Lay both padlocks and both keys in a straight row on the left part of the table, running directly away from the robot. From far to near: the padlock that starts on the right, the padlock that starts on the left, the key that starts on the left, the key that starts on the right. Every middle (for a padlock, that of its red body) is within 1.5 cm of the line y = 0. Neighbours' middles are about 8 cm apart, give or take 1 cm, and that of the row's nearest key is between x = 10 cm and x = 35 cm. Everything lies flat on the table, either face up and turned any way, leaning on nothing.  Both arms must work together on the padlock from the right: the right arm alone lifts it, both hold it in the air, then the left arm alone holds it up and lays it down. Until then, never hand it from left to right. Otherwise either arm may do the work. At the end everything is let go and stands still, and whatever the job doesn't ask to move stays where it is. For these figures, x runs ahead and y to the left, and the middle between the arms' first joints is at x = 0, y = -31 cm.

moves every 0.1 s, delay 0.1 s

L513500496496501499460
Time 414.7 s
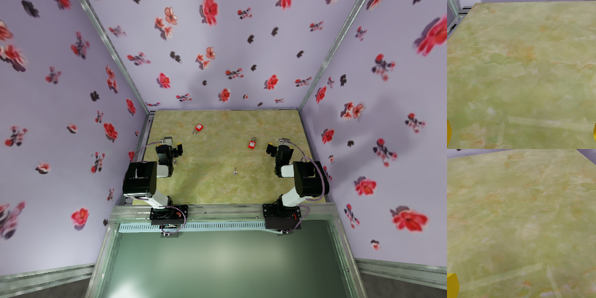C560 R586724386522543587597500475094 L414722387484542589599508515094

L527501491492502498460
L540500488488503498471
L541494487488501498491
L537493488487498498495
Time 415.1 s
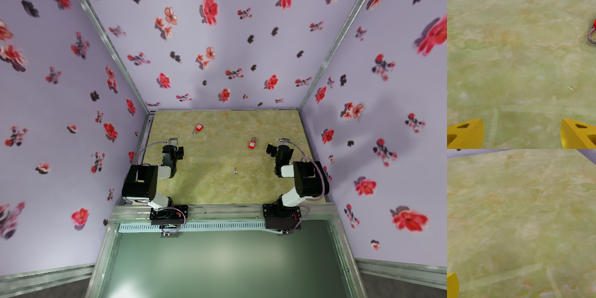C560 R586724386522543587597500475094 L425724384490550586599507507048

L523493492490496498500
L523495490489495499500
L526495488487496499500
L535492488487497499500
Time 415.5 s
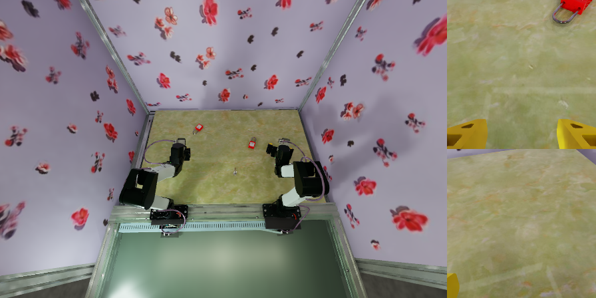C560 R586724386522543587597500475094 L436725380493561579600506503046

L526489491491497499500
L525491489490496499500
L526494486488496500500
L535492486487497500500
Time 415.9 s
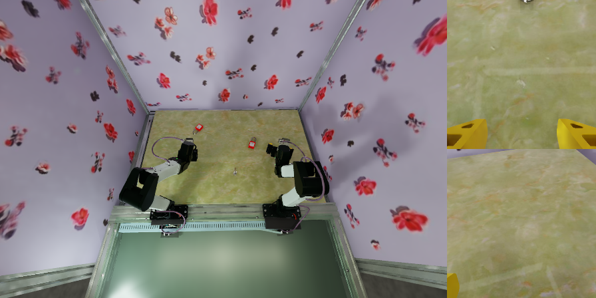C560 R586724386522543587597500475094 L446725377496569572600505500046

L527494490489497500500
L524501487487496502500
L525504484485496503500
L534501483484498503500
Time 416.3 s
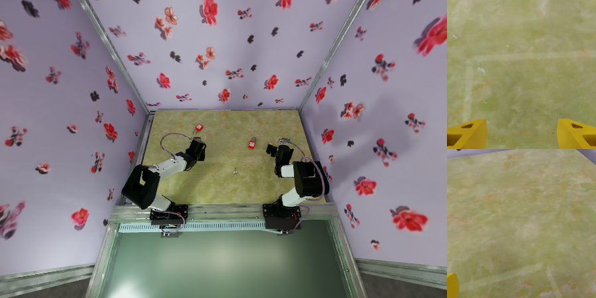C560 R586724386522543587597500475094 L459723374499578563600503498046

L527498486488498502500
L525499485487497502500
L526501483485498503500
L536501482483500502500
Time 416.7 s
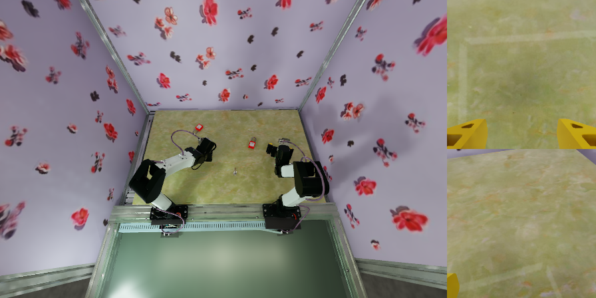C560 R586724386522543587597500475094 L470723371500585553600503496046

L529501483486500502500
L528501480485500502500
L529502478484500503500
L537501478482500502500
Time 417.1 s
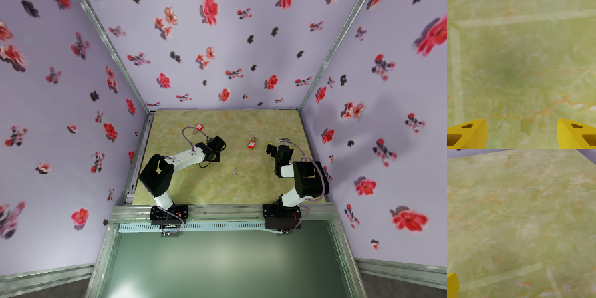C560 R586724386522543587597500475094 L482723368501590543600502494046

L529501480485500502500
L527502478484500503500
L527502476483500504500
L535502475481501504500
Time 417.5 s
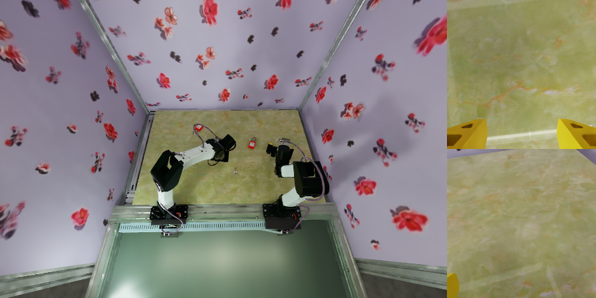C560 R586724386522543587597500475094 L494723365503595532600500491046

L527502477484501504500
L524503474483501505500
L523503474482501506500
L522502477483501506500
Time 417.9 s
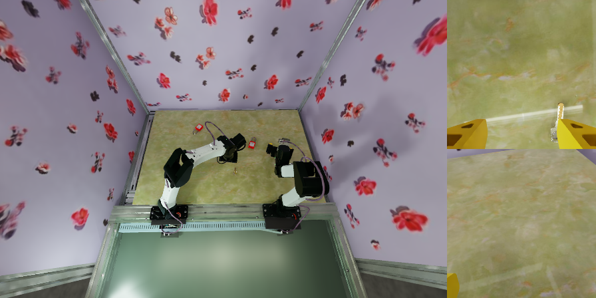C560 R586724386522543587597500475094 L507723361504598520599498489046

L520505476484502506500
L512507474485501507500
L510508477486501507500
L504507480488500506500
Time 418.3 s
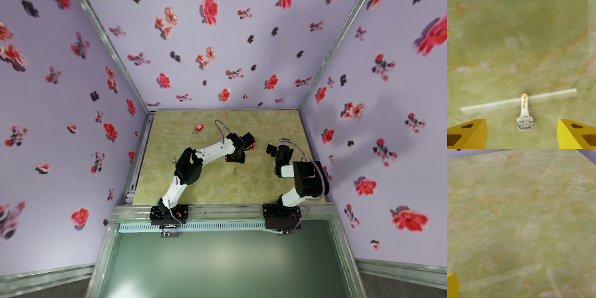C560 R586724386522543587597500475094 L516724359504599510599497487046

L499509483491500506500
L495510484492500506500
L495511487494500506500
L496513487494500506500
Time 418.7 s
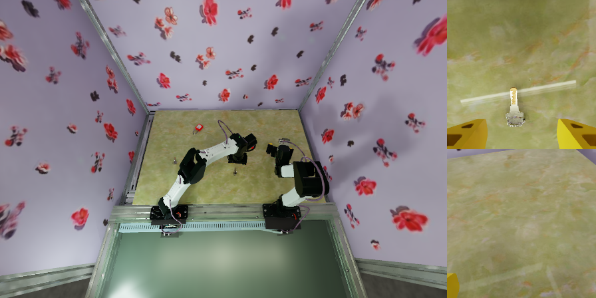C560 R586724386522543587597500475094 L518726357503600505599497486046

L497514488494500505500
L498513488495500505500
L498514489495500504500
L498512490495500504500
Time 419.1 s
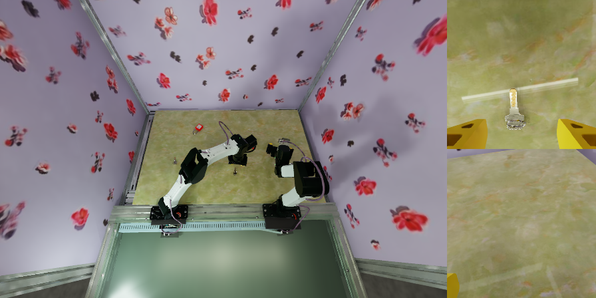C560 R586724386522543587597500475094 L518729356502600503599498486046

L498510490496500504500
L498509491496500504500
L498508491497500504500
L498507492497500504500
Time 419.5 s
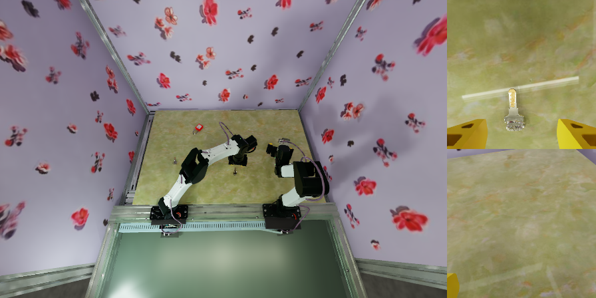C560 R586724386522543587597500475094 L518730356502600502599499486046

L498507492497500504500
L497506493497500503500
L497502495498499502500
L497498497
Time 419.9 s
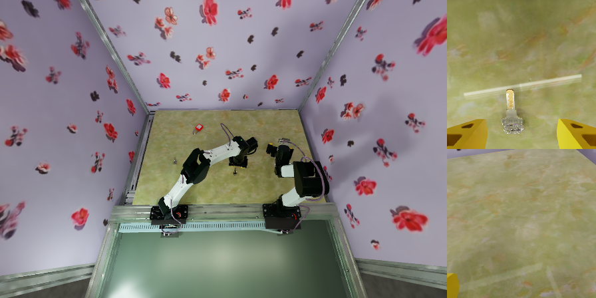C560 R586724386522543587597500475094 L519732354500600500599500486046

L497497497
L497497498
L498497499
L500497500
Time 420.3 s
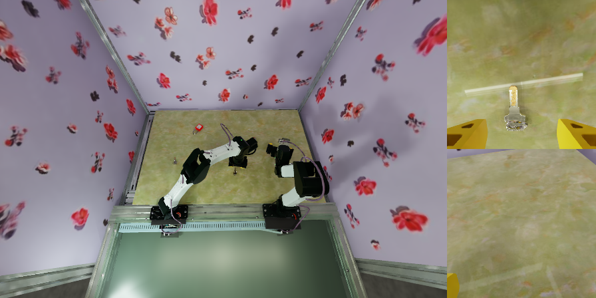C560 R586724386522543587597500475094 L518732353498600499599502487046

L500497500
L501497500
L501497501
L501497501
L501497501
L501497501
L501498501
L501498501
L501498501
L501498500
L501498500
L501498501
L501498501
L499503500500500500486
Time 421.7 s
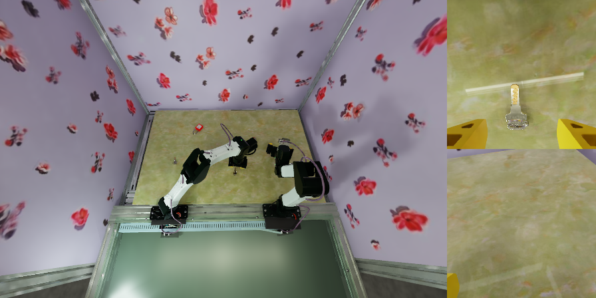C560 R586724386522543587597500475094 L518732353498600499599502487046

L497509499500499500486
L496514499500498500492
L494520498500497500500
L496515500501497499500
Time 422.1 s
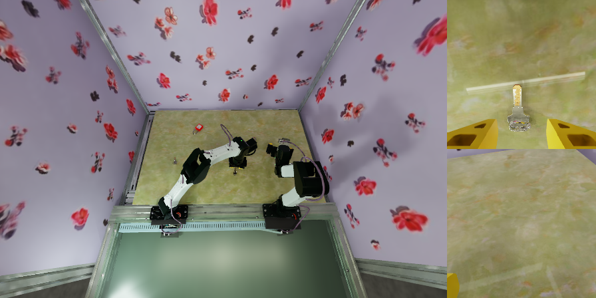C560 R586724386522543587597500475094 L516734353497600498599503487032

L500513502502497498500
L503510504502498497500
L502511504502498497500
L500510503501498498500
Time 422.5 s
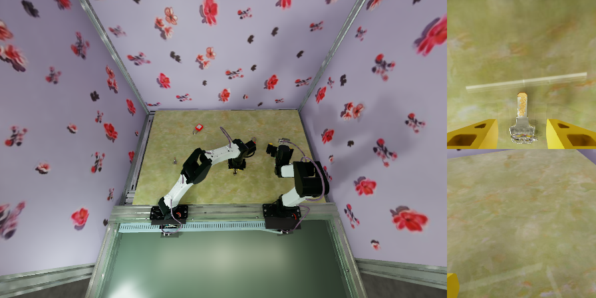C560 R586724386522543587597500475094 L516738352496600498599504489031

L500511502
L500512503
L499515502
L498517502
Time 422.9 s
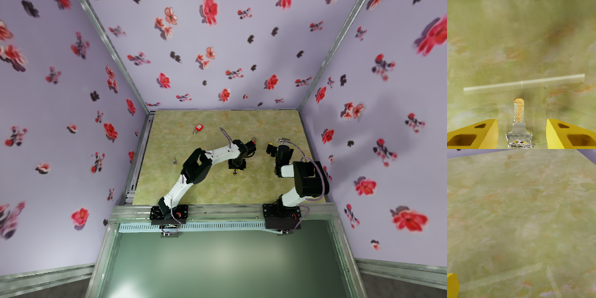C560 R586724386522543587597500475094 L516739352497600498599503489031

L498514502
L499512502
L499511502
L498511501
